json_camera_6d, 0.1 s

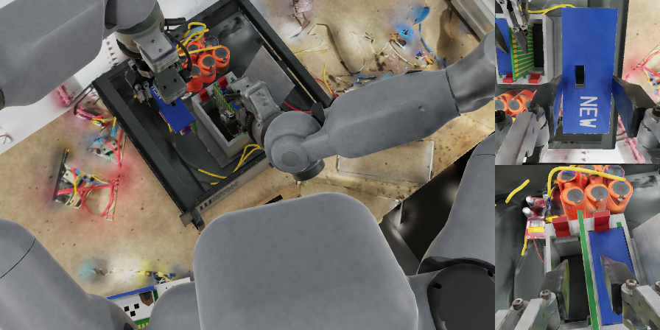R -38 -119 1233, -38 -28 88, 81 -56 17, 32. L -142 -113 1087, 10 42 90, -81 56 -17, 41. Camera 1293, 0 -28 -96
{"right": {"position": [-0.038, -0.119, 1.233], "rotation": [-0.449, -0.777, -0.442, 0.808, -0.564, 0.172], "gripper": 0.032}, "left": {"position": [-0.142, -0.113, 1.087], "rotation": [0.579, 0.714, -0.394, -0.810, 0.562, -0.170], "gripper": 0.041}}

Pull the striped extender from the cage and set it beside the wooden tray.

{"right": {"position": [-0.040, -0.119, 1.236], "rotation": [-0.451, -0.776, -0.440, 0.806, -0.566, 0.173], "gripper": 0.032}, "left": {"position": [-0.141, -0.113, 1.087], "rotation": [0.578, 0.714, -0.394, -0.810, 0.562, -0.170], "gripper": 0.000}}
